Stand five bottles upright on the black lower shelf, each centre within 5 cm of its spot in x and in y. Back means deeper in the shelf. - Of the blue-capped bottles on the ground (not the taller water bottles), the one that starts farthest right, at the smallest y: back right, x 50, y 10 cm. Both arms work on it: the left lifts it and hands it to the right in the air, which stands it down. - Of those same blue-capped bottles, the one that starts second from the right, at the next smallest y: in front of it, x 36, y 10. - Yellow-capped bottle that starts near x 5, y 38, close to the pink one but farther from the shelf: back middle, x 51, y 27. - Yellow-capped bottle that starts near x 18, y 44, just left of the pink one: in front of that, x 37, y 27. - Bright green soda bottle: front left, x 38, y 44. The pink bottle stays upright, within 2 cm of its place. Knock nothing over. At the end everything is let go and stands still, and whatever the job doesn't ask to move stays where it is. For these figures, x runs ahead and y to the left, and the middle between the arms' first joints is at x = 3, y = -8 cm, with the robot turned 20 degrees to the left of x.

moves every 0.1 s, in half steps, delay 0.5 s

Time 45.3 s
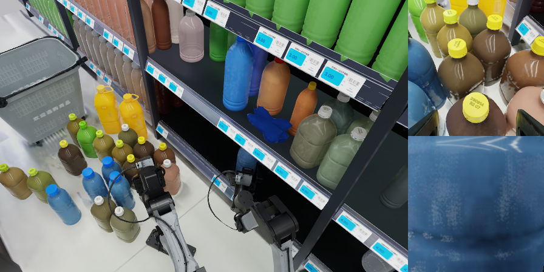C549 R546750423522480595597497477097 L445742406463545581591500542062

R533472405495470508500 L482568535
R523470415498464508500 L483572534493498497500
R517476426497462507500 L487556525493498497500
R515476429497462507500 L491542515
R511476430500462507500 L494524509
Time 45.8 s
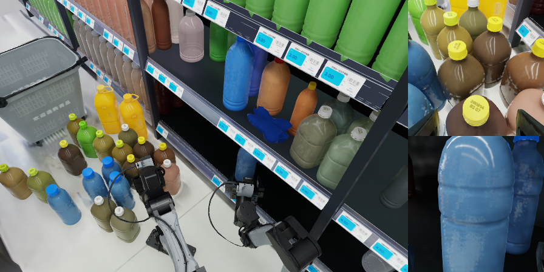C549 R544744404514488598599495486097 L444742408462543582591500542062

R507476432500460507500 L497516507
R505480431496460505500 L499512506
R503480430496458505500 L498510504
R500468432501458506500 L499508503
R495458435501456506500 L499508503
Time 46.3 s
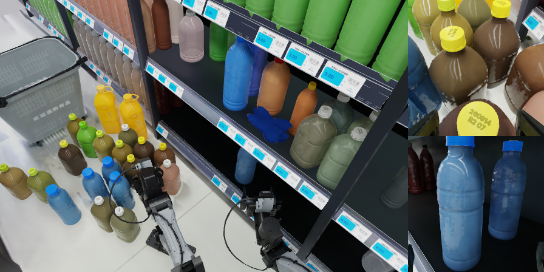C549 R552738386496493600600496504097 L441753413462545581591500542062

R485456438503456505500 L499508503
R479460440502456503500 L498508501
R468474456501462502500 L498504501500500500460
R463482471499468503500 L500502500500500500460
R466488483499476503500 L501500502500500500460
